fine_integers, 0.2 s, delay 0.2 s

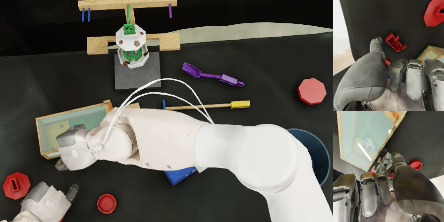R 413 197 76, 33 14 -94, 3 -99 -13, 62, tips -54 -62 202, -52 -139 201, -22 -78 97, -3 -80 91, 16 -86 80. L 286 270 57, 11 23 -97, 89 -46 -1, 94, tips -58 47 197, -60 159 196, -25 79 98, -3 80 93, 15 86 83. Camera 169 10 1055, 32 -4 -95, -12 -99 0
41329,19664,7572,-29632,-60,-4986,6185,-5405,-6228,20185,-5237,-13865,20131,-2184,-7838,9746,-263,-7987,9090,1570,-8563,8028,28593,26992,5740,-25500,-15530,-3237,9368,-5821,4671,19701,-5988,15857,19556,-2465,7856,9759,-288,8019,9347,1498,8554,8292

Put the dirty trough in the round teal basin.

40383,18291,8067,-29696,83,-4760,4455,-5403,-6232,20184,-5234,-13860,20131,-2184,-7838,9746,-263,-7987,9090,1570,-8563,8028,28611,26965,5736,-25497,-15521,-3245,9328,-5821,4668,19700,-5991,15864,19554,-2465,7856,9759,-288,8019,9347,1498,8554,8292
